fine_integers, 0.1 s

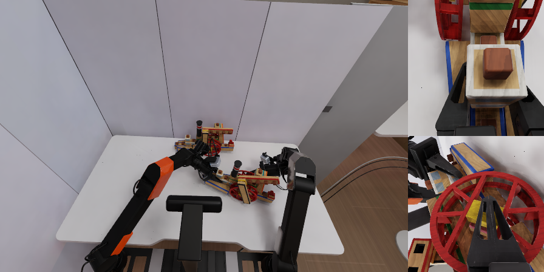R 363 -253 67, 3 91 -40, -14 -39 -91, 0. L 331 -117 67, -27 -83 -49, -95 30 1, 31. Camera -100 -13 808, 70 -1 -72, 3 -100 4
36302,-25297,6742,-19787,1633,579,0,33141,-11661,6699,12918,-17435,7420,3136

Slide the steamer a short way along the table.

36307,-25293,6743,-19778,1650,592,0,33314,-11330,6656,12690,-17094,7572,46
